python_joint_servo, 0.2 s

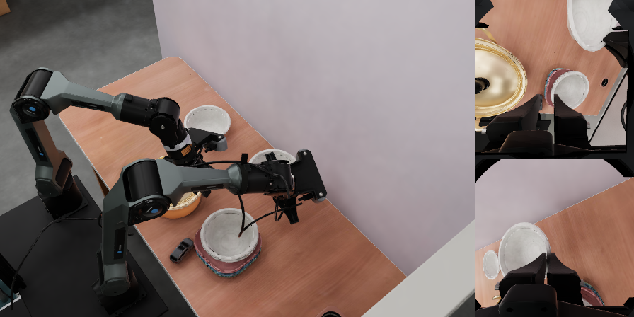R joints -22 107 -82 28 55 -13, 424 -221 131, 39 27 -88, -25 -89 -38, 8. L joints -44 95 -74 -10 58 -59, 260 -111 153, 12 -30 -95, 35 -88 32, 25. Camera -38 -667 1086, 36 49 -79, 81 -59 0
right.servo_j([-0.378, 1.866, -1.425, 0.494, 0.968, -0.233])
right.gripper.move(0.008)
left.servo_j([-0.772, 1.654, -1.286, -0.183, 1.013, -1.038])
left.gripper.move(0.025)

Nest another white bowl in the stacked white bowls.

right.servo_j([-0.407, 1.758, -1.335, 0.467, 0.970, -0.174])
right.gripper.move(0.006)
left.servo_j([-0.657, 1.591, -1.227, -0.171, 1.019, -1.069])
